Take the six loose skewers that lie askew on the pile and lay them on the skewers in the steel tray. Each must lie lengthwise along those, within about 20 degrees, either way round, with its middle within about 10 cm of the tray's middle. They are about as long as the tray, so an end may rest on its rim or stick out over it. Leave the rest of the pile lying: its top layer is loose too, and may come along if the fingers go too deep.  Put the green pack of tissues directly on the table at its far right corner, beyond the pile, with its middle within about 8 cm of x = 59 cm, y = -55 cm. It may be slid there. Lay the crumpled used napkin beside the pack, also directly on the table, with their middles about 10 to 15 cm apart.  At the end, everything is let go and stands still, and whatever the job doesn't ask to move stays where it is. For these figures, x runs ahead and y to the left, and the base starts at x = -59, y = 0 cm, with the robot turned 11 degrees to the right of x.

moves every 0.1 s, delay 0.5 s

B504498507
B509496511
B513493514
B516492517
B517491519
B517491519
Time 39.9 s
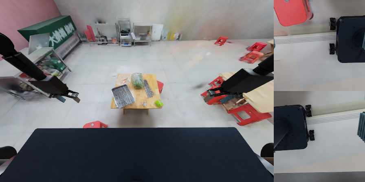C552 R607600305496600499600504492085 L392615316500600499600500497086 E500552

B517491519
B517491519
B517491519
B517491519
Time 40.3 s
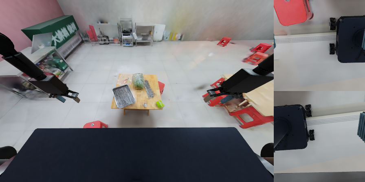C552 R607598310496600499600504493085 L392612318500600499600500497085 E500552

B517491519
B517491519
B517491519
B517491519
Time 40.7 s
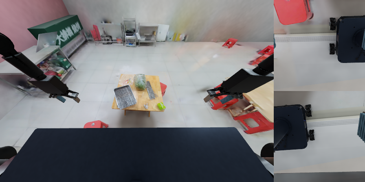C552 R608598307496600499600504493085 L393613314500600499600500498085 E500552

B517491519
B517491520
B517491519
B517491519
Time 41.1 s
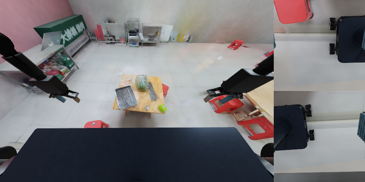C552 R609597307496600499600504494085 L394611313500600499600500498085 E500552

B517491519
B517491519
B516491519
B516491519
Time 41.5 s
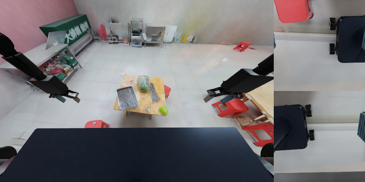C552 R610599306496600499600504493085 L395614314500600499600500498085 E500552

B516491519
B517491519
B517491519
B517491520
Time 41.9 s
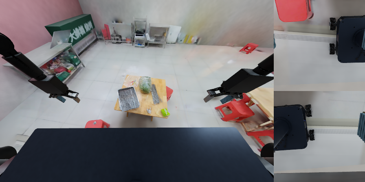C553 R610600305496600499600504495085 L395614310500600499600500499085 E500552

B517491520
B517490519
B517490519
B517490519
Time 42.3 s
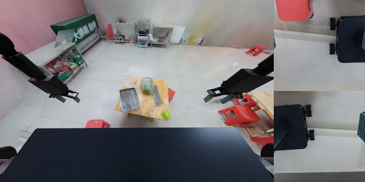C551 R608597307496600499600504494085 L393611313500600499600500498085 E500552

B517491519
B517491519
B517491519
B517491519
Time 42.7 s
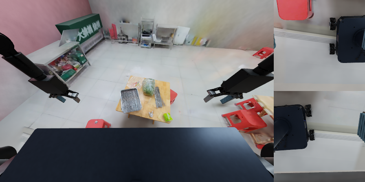C552 R608599306496600499600504493085 L393614314500600499600500497085 E500552

B516491519
B516491519
B516491519
B517491519
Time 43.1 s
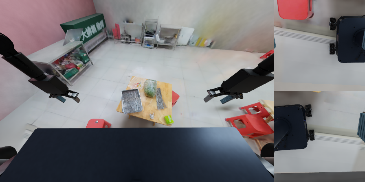C552 R609598306496600499600504494085 L394612313500600499600500498085 E500552

B517490519
B517490519
B517490519
B517491519
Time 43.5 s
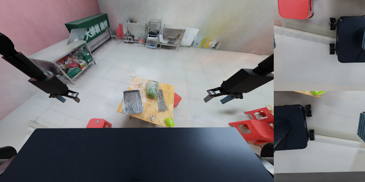C552 R610599305496600499600504493085 L394614313500600499600500498085 E500552

B517491519
B516491520
B516491520
B516491519
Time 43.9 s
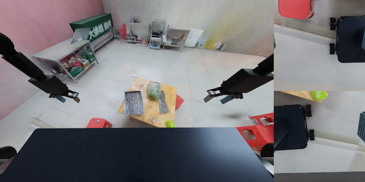C552 R608600306496600499600504493085 L393614314500600499600500498085 E500552

B516491519
B517490519
B517490519
B517490519
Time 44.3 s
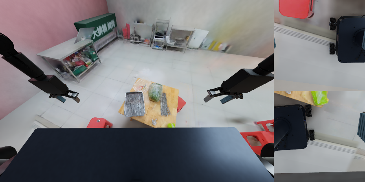C551 R609600308496600499600504494085 L394614314500600499600500499085 E500552

B517490519
B516491519
B516491519
B516491519
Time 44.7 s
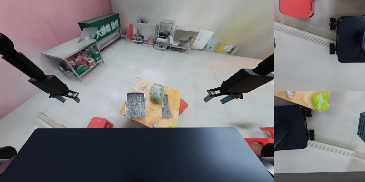C552 R608598307496600499600504493085 L393612314500600499600500498085 E500552

B516491520
B517491519
B517491519
B517490519
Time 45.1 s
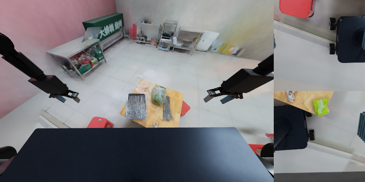C552 R613597304496600499600504494085 L398611311500600499600500499085 E500552

B517491519
B517491519
B517491520
B517491519
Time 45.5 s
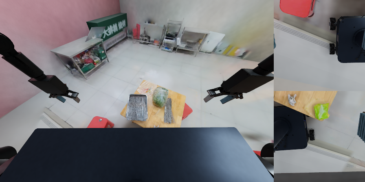C552 R610594308496600499600504493085 L395608316500600499600500497085 E500552

B517492519
B517492519
B517492519
B517492519
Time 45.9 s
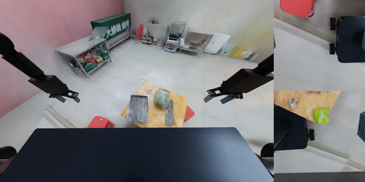C552 R609598309496600499600504494085 L393612315500600499600500499085 E500552

B517492519
B517492519
B517492519
B517492519
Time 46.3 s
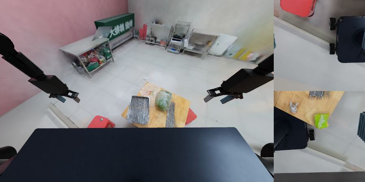C552 R610595309496600499600504494085 L395609316500600499600500498085 E500552

B518492519
B518492519
B518492520
B513494514
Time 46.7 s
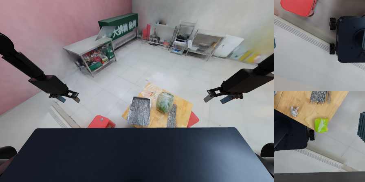C552 R609598304496600499600504493085 L394613313500600499600500497085 E500552

B508497509
hold
hold
hold
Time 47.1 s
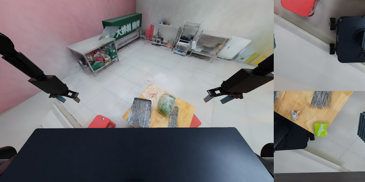C552 R610599306496600499600504492085 L395613315500600499600500497085 E500552

hold
hold
R502510504
R504520508
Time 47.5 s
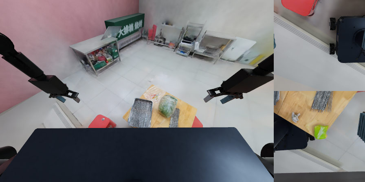C551 R610594304496600499600504494085 L395608311500600499600500498085 E500552

R506533512501501500500
R508542515
R510551517501501499500
R511558519
R510561516502500500494
R510562512502501499494
